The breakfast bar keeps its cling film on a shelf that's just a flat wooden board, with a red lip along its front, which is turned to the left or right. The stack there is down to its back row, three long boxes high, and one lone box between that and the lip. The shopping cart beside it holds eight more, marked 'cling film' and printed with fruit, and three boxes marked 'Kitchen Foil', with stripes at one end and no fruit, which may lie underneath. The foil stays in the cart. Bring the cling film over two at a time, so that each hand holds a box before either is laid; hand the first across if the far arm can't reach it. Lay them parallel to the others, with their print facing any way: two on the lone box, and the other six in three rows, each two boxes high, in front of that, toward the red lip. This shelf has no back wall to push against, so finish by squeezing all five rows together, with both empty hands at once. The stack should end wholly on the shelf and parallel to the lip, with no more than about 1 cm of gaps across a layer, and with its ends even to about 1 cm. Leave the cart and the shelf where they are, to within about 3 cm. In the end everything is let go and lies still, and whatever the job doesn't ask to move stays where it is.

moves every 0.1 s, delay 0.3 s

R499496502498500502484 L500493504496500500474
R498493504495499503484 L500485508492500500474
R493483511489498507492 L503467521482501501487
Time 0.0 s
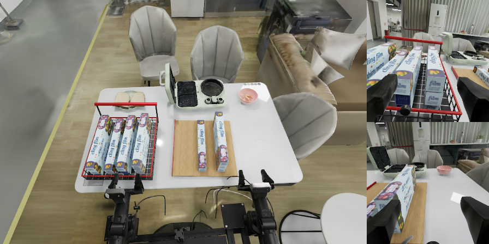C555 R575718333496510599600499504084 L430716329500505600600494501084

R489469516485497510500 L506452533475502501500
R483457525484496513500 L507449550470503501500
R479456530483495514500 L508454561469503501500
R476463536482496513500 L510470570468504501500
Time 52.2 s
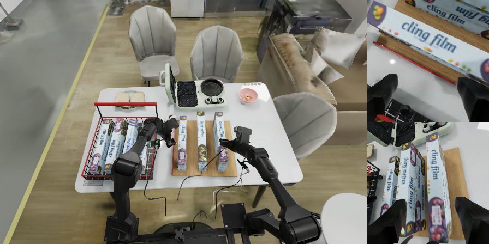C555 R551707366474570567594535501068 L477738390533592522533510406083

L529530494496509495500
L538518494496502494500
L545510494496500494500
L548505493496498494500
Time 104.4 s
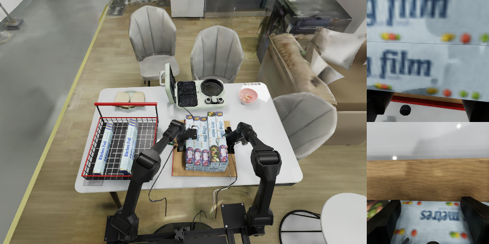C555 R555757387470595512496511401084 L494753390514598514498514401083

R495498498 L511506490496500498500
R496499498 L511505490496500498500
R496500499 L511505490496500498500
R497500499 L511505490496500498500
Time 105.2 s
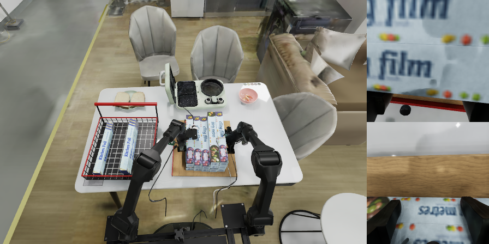C555 R554756386469594511496510401084 L495753389514598513498513401083

R498500499 L511505490497500498500
R498501499 L511505490497500498500
L511505490497500498500
L511505490497500498500
L511505490497500498500
L511505490497500498500
L511505489497500498500
R498501499 L511505489496500498500
R496501499 L511505488497500498500
R495500500 L511505487497500498500
R495500500 L511506485496500498500
R494501500 L512506484496500498500
R494500500 L512505483496500498500
R493500500 L512506483496500498500
R494501500 L512505483496500498500
R494501500 L512505483496500498500
R494501500 L512505483496500498500
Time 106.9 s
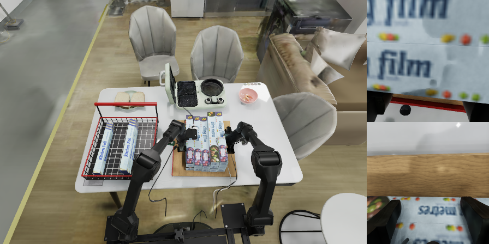C555 R554756386469594511496511401084 L495753389514598513498514401083

R494501500 L512505483496500499500
R494501500 L512505484495501499500
R494501500 L512505484495501499500
R494501500 L512505484495501499500
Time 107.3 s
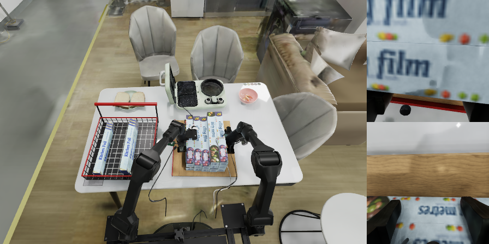C555 R554756386469594511496511401084 L495753389514598514499514401083

R494501500 L512505484495501499500
R494501500 L512505484495501499500
R494501500 L512505484496501499500
R494501500 L512505484496501499500
R494501500 L512505484495501499500
R494501500 L512505484495501499500
R494501500 L512505484495501499500
R494501500 L512505484495501499500
R500500500 L500500500500500500500
hold
L501501498
L502501498
R502500500 L500501499
R505499500 L498501499
R512498499 L493500501
R519497499 L488500503
R530493499 L481493505498500500500
R540489499500500499500 L475486507
R545480499505494492500 L474475514499495496500
R548473499511489485500 L475466521501491493500
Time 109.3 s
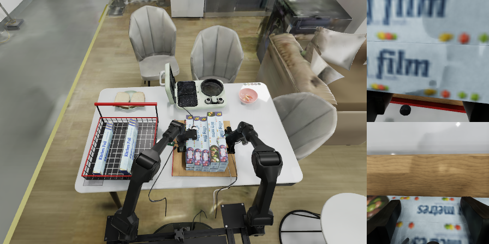C555 R554755386467594510498510401084 L495753389515598513498514401083

R543465498519478475500 L484460534507480485460
R537462494524470468500 L493459543512470478460
R531459494528463463500 L499457549515462471460
R526455498531461461500 L501455552516458468460
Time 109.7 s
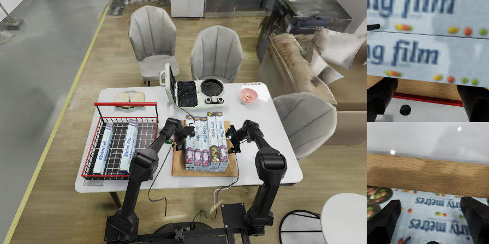C555 R560747383470595512511516402084 L493749391520597511505510401076

R524452501532460460500 L501455556516459467464
R522450503532461461500 L504454556516462468481
R518455507528467466500 L506459557516468472500
R517462511525474471500 L510464559516472476500
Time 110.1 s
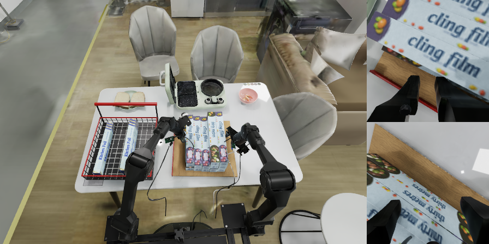C555 R563732376491595530559529425084 L494742403535588532547513413010

R517476516518485480500 L511473559515477481500
R517485519513492487500 L508479559514479484500
R517491522510498492500 L502478554513482488500
R517494522509500494500 L498478547513485491500
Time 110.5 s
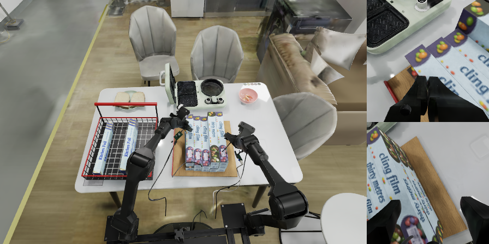C555 R563719372501586552589523460084 L501737417542572555577503436000

R516494522508501494500 L492479534511490496500
R516494522508501495500 L488480525510494499500
R517494523508501495500 L485480518509496501500
R514495521507501496500 L483480515509498502500
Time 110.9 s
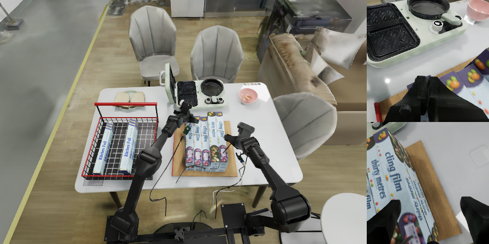C555 R563718371502584554592520466084 L507737430540563566588495452000

R510495516506500496500 L483480514509498503500
R505496511504500498500 L483480514509499503500
R503496506 L483480514509499503500
R501498503 L485481513508499502500
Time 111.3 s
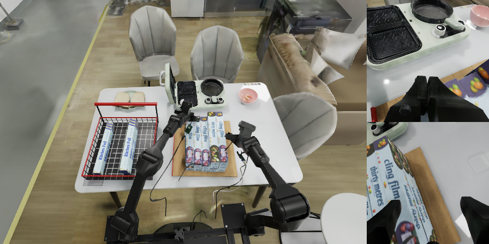C555 R566718375504581558592519467084 L507737432539562568589493455000

L488482511507499501500
L491484508505499500500
L496486504504499499500
L501488501
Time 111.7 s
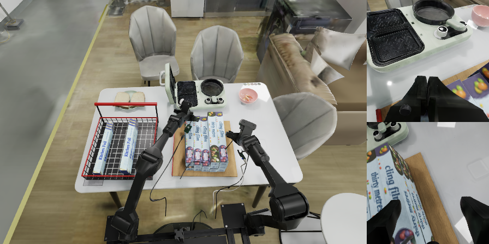C555 R567717377505580560593518467084 L505736434538561570589497454000

L502490500
L502495499
L502498499
hold
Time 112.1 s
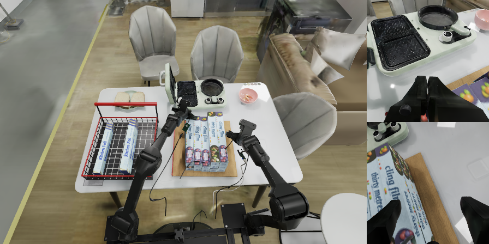C555 R567717377505580560593519467084 L503734436537558573589499455000

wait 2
L500502502499500500500
L500505503
L500510506498500501500
L500520508496500502500
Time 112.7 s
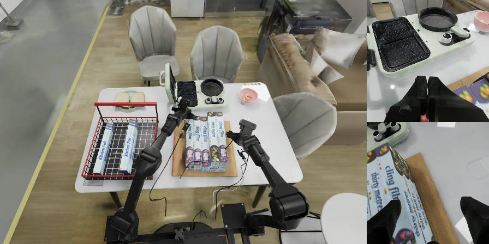C555 R567717377505580560593519467084 L503733436537558573589499455000

L499526506495500503500
L497527504495500503500
L496520501496500502500
L497514499
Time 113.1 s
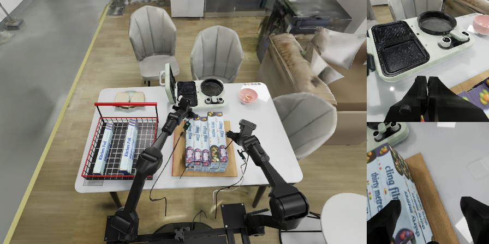C555 R567717377505580560593519467084 L504733438537557573589499455000

L497510496
L498508493
L499503492
L499503490
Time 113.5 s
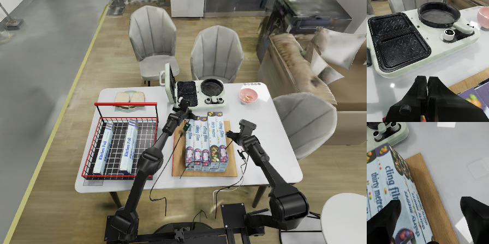C555 R567717377505580560593519467084 L504738438536560571589499455000

L500504492
L501505493
L502506494
L502506495
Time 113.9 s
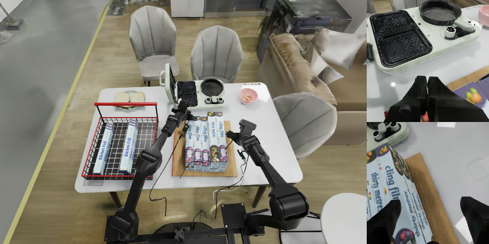C555 R567717377505580560593519467084 L502738436536560572590499456000

L503507496
L503507496
L503506496
L503506497
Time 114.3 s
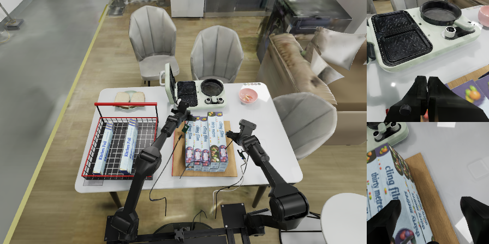C555 R567717377505580560593519467084 L502738435536559572590499456000

L503506497
L503506497
L502505497
L502505498
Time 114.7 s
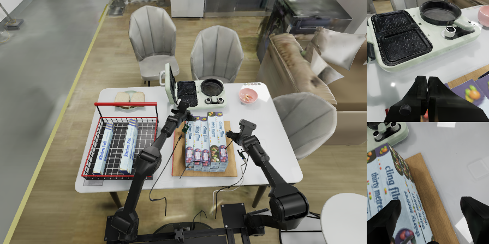C555 R567717377505580560593519467084 L502738435536559572590499456000

L502505498
L501504498
L501504498
L501504498
L501504499
L501503499
L501503499
L501503499
L500503499
L500502499
L500502499
L500502499
hold
L500502499
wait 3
L500502499
L500502498
L500503496
L500504495
L500504494
L500504494
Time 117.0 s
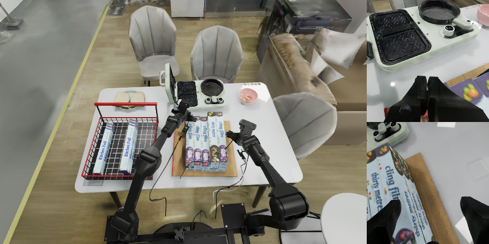C555 R567717377505580560593519467084 L502738434536560572590499456000

L500504495
L500505496
L500505498
L500504499
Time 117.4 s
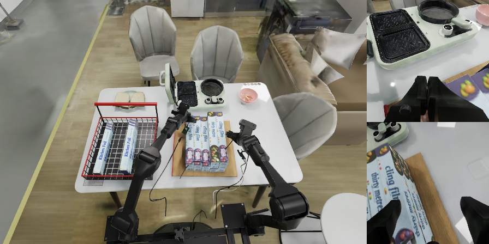C555 R567717377505580560593519467084 L502738433536559572590499456000

L500504499
L500504499
L500504499
L500504499
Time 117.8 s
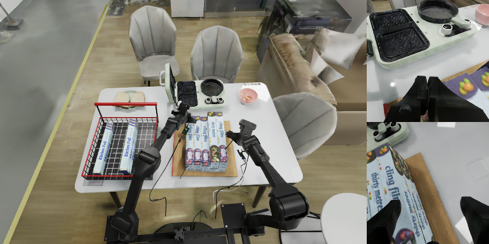C555 R567717377505580560593519467084 L502738432536559572590499456000

L500503499
L500503500
L500503500
L500503500
L500503500
L500503500
L500502500
L500502500
L500502500
L500502500
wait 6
L500499500
L500497500
L499489497
L498480494
L492472481498501502540
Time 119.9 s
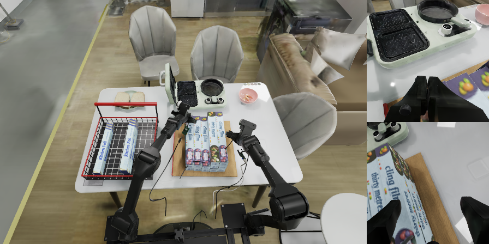C555 R567717377505580560593519467084 L502738432536559572590499455000

L487463469496501503540
L478459455494502505540
L471452449495503506540
L464448446497503505539
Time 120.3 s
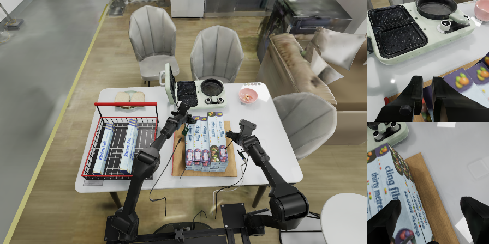C555 R567717377505580560593519467084 L502737427535564568589499454021

L463450445498503504523
L462459443497503503507
L462469442495503503500
L465476446495503503500
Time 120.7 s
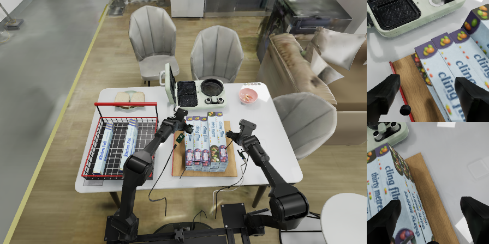C555 R567717377505580560593519467084 L495731406532578555586500449079

L467482451496502502500
L475486469498500501500
L482490483
L489491497502498498500
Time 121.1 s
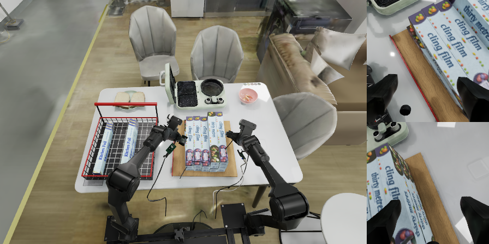C555 R567717377505580560593519467084 L486724383530585544582500443083

L492493504502497498500
L494493508503497498500
L494493509503497498500
L494493509503497498500
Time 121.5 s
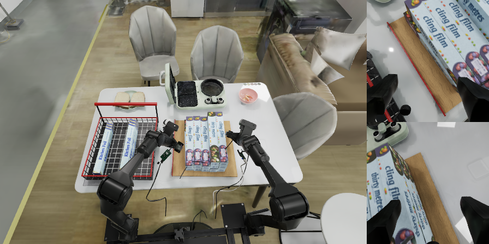C555 R567717377505580560593519467084 L482722374530587540581500441083

L494493510503497498500
L496494508503497498500
L498494507503498498500
L500495505502499498500
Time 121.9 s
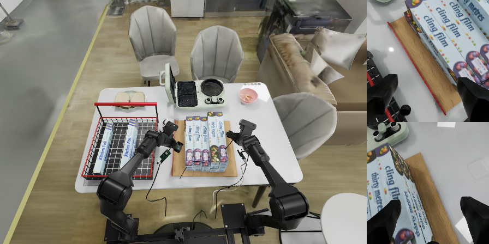C555 R567717377505580560593519467084 L481722374529587540581500442083

L500497503
L501498502
L501498501
hold
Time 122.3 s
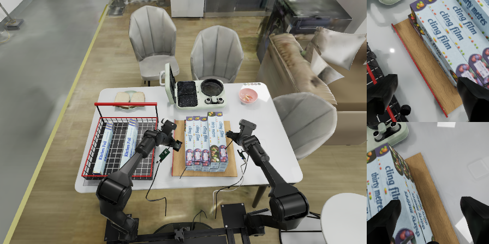C555 R567717377505580560593519467084 L480721376530586542582499443083

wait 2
R501505501498504503500 L502503505500505503500
R502510503495508506500 L504507509500510506500
R504523506489517514500 L507519517499524512500
R506533507484526521500 L509533522496535518500
R506542508479533527500 L510544524495545520500
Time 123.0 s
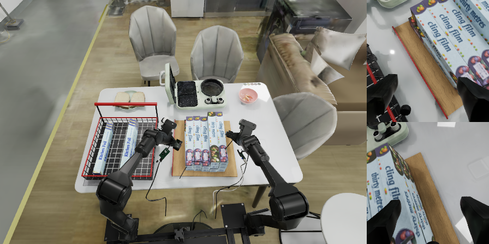C555 R566717377505580560592519466084 L480719377531585544581501441083

R505545507477536529500 L510549523495550519500
R503545506476537530500 L510550518495550515500
R501543505476538531500 L510549513495547512500
R498539504476538531500 L511545504495535507500
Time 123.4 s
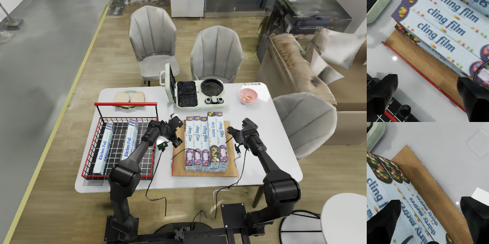C555 R568728381501590544573529438084 L484728387530590531552512415083

R496536504476538531500 L512541498495524504500
R489530502478532528500 L512535493495512501500
R484525500481526524500 L514530492495506500500
R475518496487516517500 L514520491496502499500
